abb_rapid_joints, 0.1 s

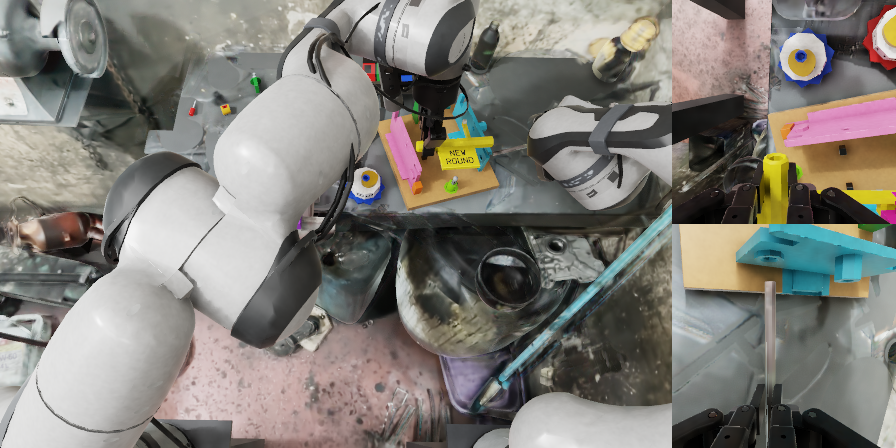R joints -46 34 34 -128 16 182 -145, 632 -426 60, 48 15 -87, 83 24 50, 10. L joints -43 51 11 -59 -20 99 -125, 558 -170 165, -23 -6 -97, 97 6 -23, 21. Camera 72 -2 922, 39 0 -92, 2 -100 1
T_ROB_R: MoveAbsJ [-46.4,33.9,34.2,-128.1,16.3,181.6,-144.9], vmax, fine, tool0;
T_ROB_R: g_MoveTo 10.0;
T_ROB_L: MoveAbsJ [-43.0,50.6,11.4,-58.8,-19.6,99.2,-124.9], vmax, fine, tool0;
T_ROB_L: g_MoveTo 21.0;

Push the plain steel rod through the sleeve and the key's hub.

T_ROB_R: g_MoveTo 0.0;
T_ROB_L: MoveAbsJ [-44.3,53.7,12.3,-57.7,-20.2,103.4,-132.5], vmax, fine, tool0;
T_ROB_L: g_MoveTo 0.2;
